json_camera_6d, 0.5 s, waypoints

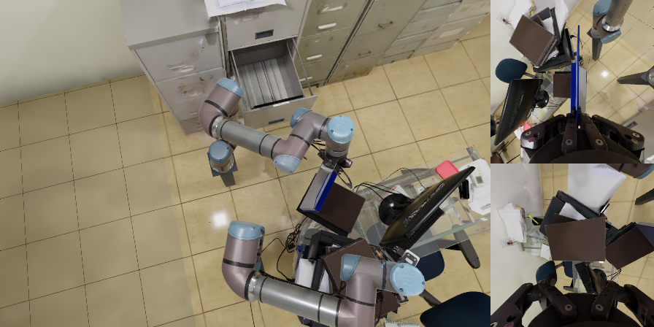R 506 405 900, 33 37 87, -26 -85 46, 88. L 357 6 1024, 25 36 90, -84 -39 38, 5. Camera 2306, 0 -24 -97
{"right": {"position": [0.506, 0.405, 0.900], "rotation": [-0.908, 0.377, 0.185, -0.258, -0.849, 0.461], "gripper": 0.088}, "left": {"position": [0.357, 0.006, 1.024], "rotation": [-0.491, 0.847, -0.205, -0.836, -0.392, 0.385], "gripper": 0.005}}

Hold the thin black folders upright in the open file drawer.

{"right": {"position": [0.506, 0.405, 0.900], "rotation": [-0.908, 0.377, 0.185, -0.258, -0.849, 0.462], "gripper": 0.088}, "left": {"position": [0.427, 0.051, 1.046], "rotation": [-0.490, 0.848, -0.200, -0.819, -0.371, 0.437], "gripper": 0.000}}
